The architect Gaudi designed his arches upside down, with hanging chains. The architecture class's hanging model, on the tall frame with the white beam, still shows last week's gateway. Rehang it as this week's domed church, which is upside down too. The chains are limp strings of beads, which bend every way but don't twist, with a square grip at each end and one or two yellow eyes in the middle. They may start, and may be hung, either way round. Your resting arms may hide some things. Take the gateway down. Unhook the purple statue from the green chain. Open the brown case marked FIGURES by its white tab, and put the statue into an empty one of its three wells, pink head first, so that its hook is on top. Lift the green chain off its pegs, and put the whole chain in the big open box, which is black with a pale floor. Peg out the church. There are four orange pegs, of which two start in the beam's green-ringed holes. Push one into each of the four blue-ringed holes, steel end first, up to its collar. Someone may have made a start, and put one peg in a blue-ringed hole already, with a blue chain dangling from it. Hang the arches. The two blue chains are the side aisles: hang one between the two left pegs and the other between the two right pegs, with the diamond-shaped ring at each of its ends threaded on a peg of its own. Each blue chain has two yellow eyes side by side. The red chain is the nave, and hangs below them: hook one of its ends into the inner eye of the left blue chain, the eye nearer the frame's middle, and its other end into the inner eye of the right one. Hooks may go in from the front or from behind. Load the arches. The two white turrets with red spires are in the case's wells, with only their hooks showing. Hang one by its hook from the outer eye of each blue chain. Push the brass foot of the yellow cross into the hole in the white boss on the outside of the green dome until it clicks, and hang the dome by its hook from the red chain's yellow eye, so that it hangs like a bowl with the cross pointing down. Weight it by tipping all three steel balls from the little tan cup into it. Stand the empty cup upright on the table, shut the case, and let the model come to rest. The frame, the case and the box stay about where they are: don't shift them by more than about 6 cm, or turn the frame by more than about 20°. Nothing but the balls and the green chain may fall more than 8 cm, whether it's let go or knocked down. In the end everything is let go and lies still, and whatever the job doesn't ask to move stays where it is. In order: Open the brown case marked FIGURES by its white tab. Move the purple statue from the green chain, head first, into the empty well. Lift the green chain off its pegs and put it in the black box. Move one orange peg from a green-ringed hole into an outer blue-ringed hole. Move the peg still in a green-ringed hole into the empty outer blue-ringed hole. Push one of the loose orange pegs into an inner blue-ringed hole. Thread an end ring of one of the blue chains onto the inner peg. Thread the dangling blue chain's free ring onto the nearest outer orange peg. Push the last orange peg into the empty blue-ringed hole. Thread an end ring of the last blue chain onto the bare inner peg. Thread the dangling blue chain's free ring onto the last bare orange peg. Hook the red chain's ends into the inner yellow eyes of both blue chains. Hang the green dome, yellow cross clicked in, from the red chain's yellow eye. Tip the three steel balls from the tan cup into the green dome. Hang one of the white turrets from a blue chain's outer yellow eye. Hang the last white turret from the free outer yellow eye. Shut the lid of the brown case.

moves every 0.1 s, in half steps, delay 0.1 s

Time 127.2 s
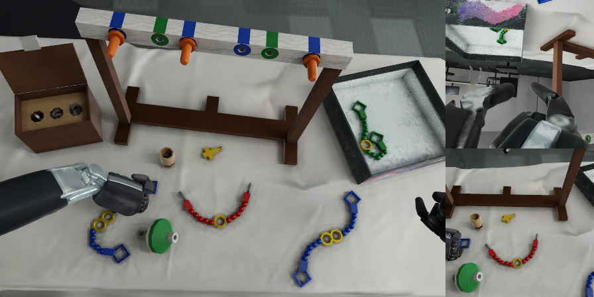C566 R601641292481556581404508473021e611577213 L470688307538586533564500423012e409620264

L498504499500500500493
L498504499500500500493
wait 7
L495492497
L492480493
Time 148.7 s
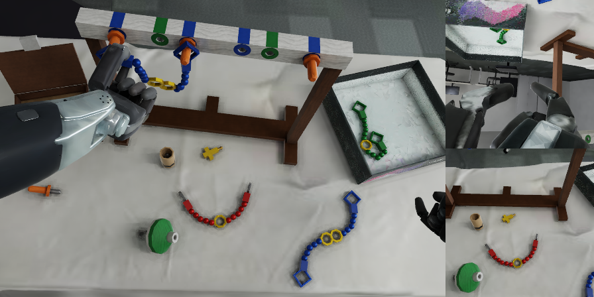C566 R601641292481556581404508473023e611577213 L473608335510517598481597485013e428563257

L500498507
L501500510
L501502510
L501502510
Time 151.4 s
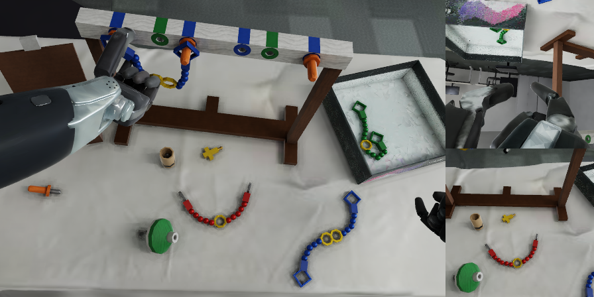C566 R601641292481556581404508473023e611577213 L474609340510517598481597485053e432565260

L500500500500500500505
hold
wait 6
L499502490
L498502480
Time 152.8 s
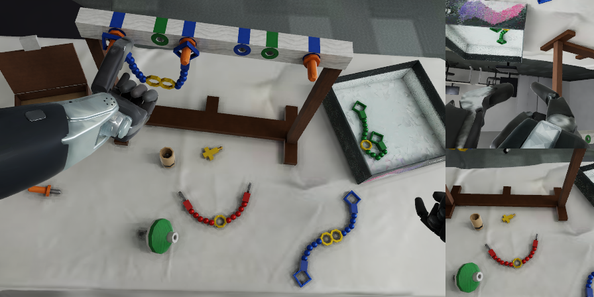C566 R601641292481556581404508473023e611577213 L473610334510517598481597485062e429564257

L487498451500498496500
L477500448501498491500
L445524468500494472507
L415548488499488453507
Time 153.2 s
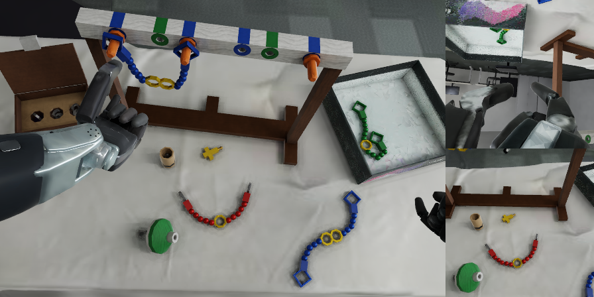C566 R601641292481556581404508473023e611577213 L469611325510516598487598485063e420564252

L396566493498484448508
L395564494499484446507
L392566495499482446508
L392566495498482448507
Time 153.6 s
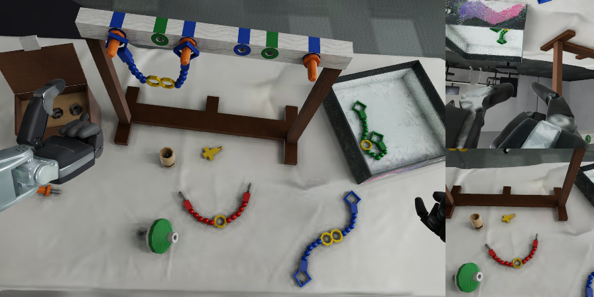C566 R601641292481556581404508473023e611577213 L449623324506513599527595486070e404575246

L390566494498484448508
L388566498500482449506
L386568497499482451507
L389566496499482451506
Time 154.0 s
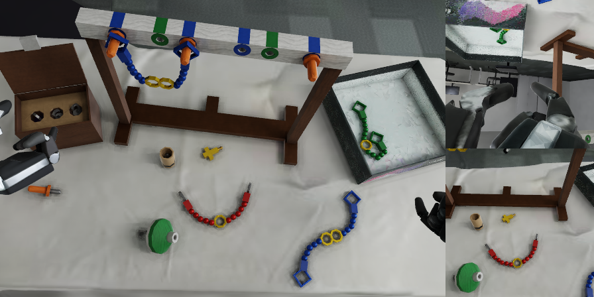C566 R601641292481556581404508473023e611577213 L427637323501512599563577490076e395583240

L387566495500482449508
L389566496500482449506
L390570494498484452507e491546511
L392568495498484452506e490556513
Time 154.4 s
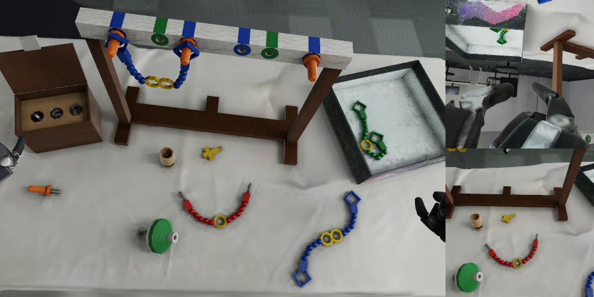C566 R601641292481556581404508473023e611577213 L402651322494513599591541500084e393591241

L392566495499484451507
L399566495500486452506
L427566499500488468506
L454566503498492483500
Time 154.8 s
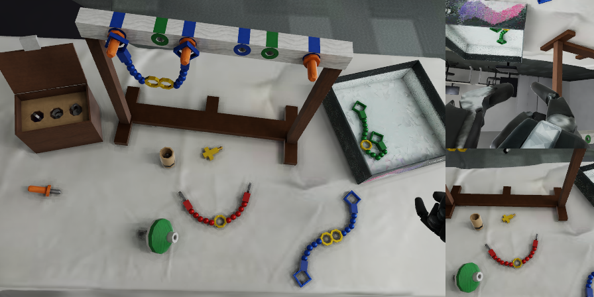C566 R601641292481556581404508473023e611577213 L384663322489516598599511509088e392602244

L479560509499496490500
L492554509
L500538507e505546499
L500522504e500532493
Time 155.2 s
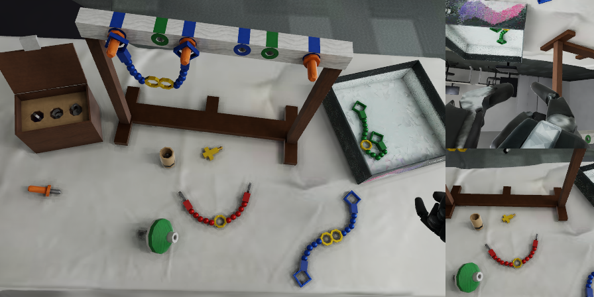C566 R601641292481556581404508473023e611577213 L380676324489518598599505511089e393616246

L495508501
hold
hold
hold
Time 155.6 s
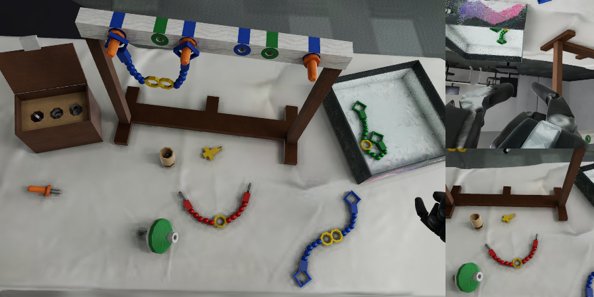C566 R601641292481556581404508473023e611577213 L380677324488517598599505512089e393619246

hold
L500504500
L500508500
L500510500
L500504500
L500504500
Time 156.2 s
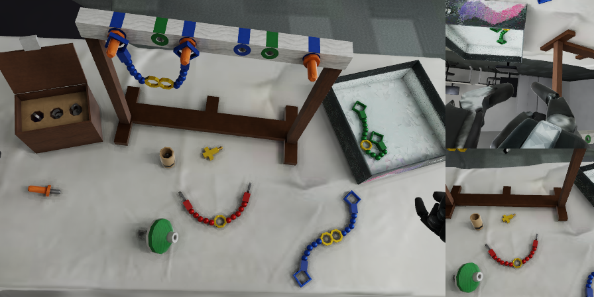C566 R601641292481556581404508473023e611577213 L380678324488518598599505512089e393620246

L499508502e498520487
L502510501e498522487
L497508498
L498508499
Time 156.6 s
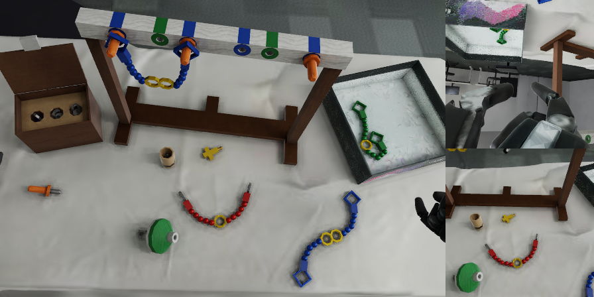C566 R601641292481556581404508473023e611577213 L380680324488517598599505511089e393623244

L499508502
L501510503
L500508500
L500508500e500518488
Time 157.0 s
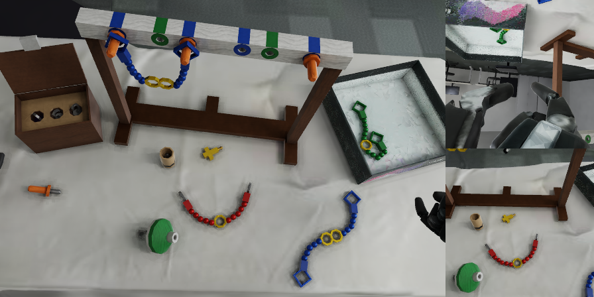C566 R601641292481556581404508473023e611577213 L380682324488518598599505512089e394625245

L500508500e500520488
L497510498
L498508499
L500508500
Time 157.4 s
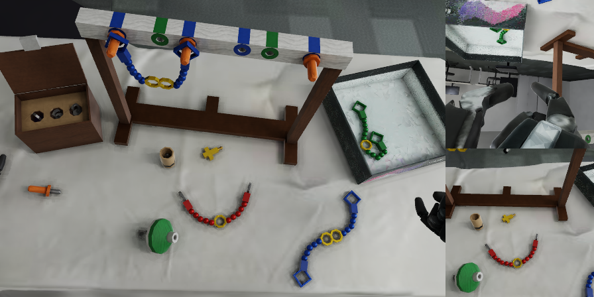C566 R601641292481556581404508473023e611577213 L380684324488517598599505512089e394628243

L500508500
L500508500
hold
Le500510493
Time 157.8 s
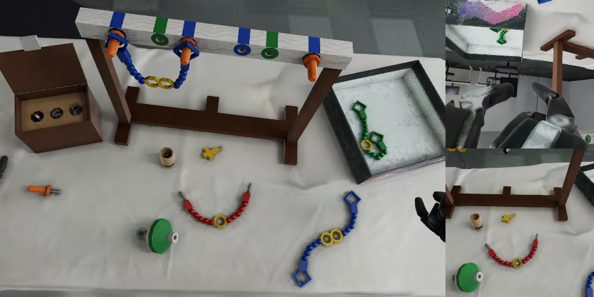C566 R601641292481556581404508473023e611577213 L380685324488518598599505512089e395630244

Le500508493
hold
hold
hold
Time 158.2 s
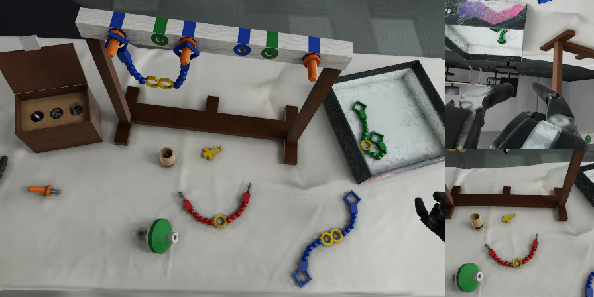C566 R601641292481556581404508473023e611577213 L380685324488517598599505511089e395630243

L512500503
L524500502
L543498502
L554498503
L562498504
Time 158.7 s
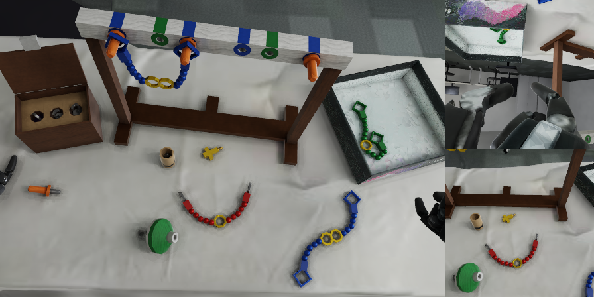C566 R601641292481556581404508473023e611577213 L388686325487518598599505512090e394629242

L562496504e496500491
L560496505e497506489
L555498504
L560500505
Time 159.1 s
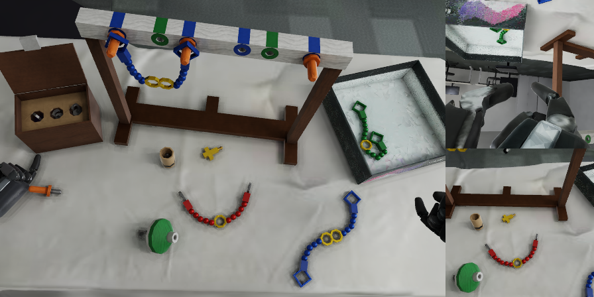C566 R601641292481556581404508473023e611577213 L400685325487517598599505513090e394628242

L564500505
L564500505
L564498505e506514501
L564498505e507518500
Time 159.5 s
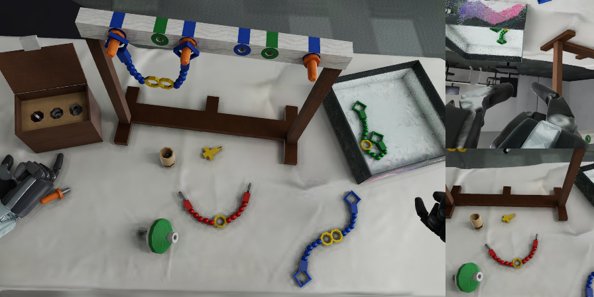C566 R601641292481556581404508473023e611577213 L411686326487517598599505512090e395629244

L562500504
L560500505
L559498506
L556498507
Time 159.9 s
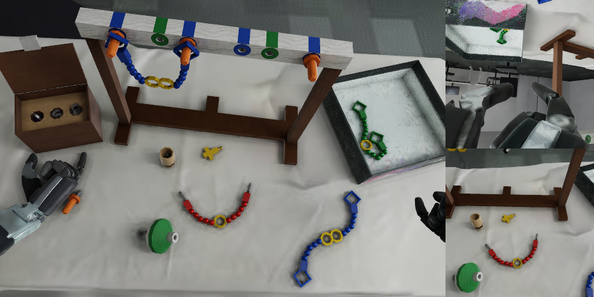C566 R601641292481556581404508473023e611577213 L425686328487517598599505513090e397632245

L556498507
L553498508
L554500506
L552500507
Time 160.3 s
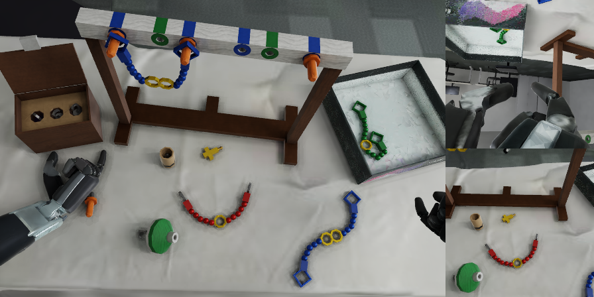C566 R601641292481556581404508473023e611577213 L436686329487517598599505512090e400634248

L552498507
L536498505
L526498503
L512500500
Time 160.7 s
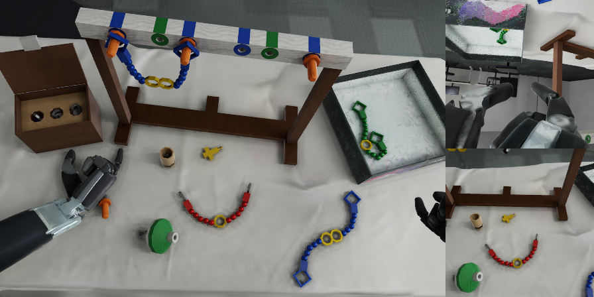C566 R601641292481556581404508473023e611577213 L443685330487517598599504512090e403636251

L504500500
hold
hold
L510500499
L520500498
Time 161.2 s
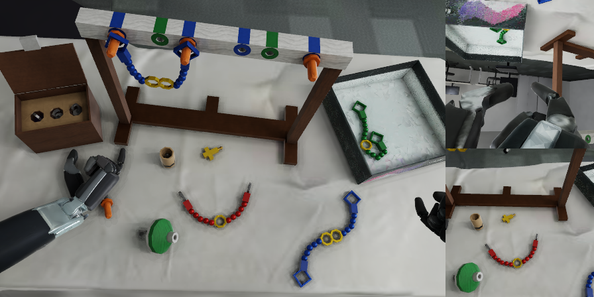C566 R601641292481556581404508473023e611577213 L444685330487517598599505512090e404637251

L533500496
L541500494
L542500492
L539500493
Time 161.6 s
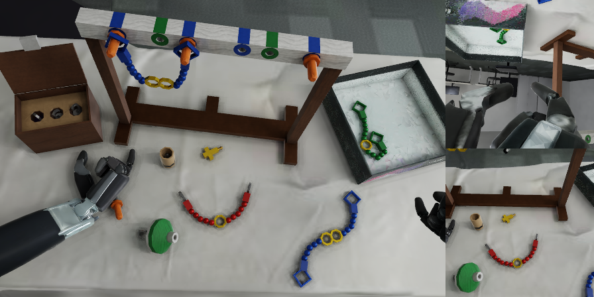C566 R601641292481556581404508473023e611577213 L450685329487517598599505512090e406638253

L528500495
L520500498
L510500499
L504500498
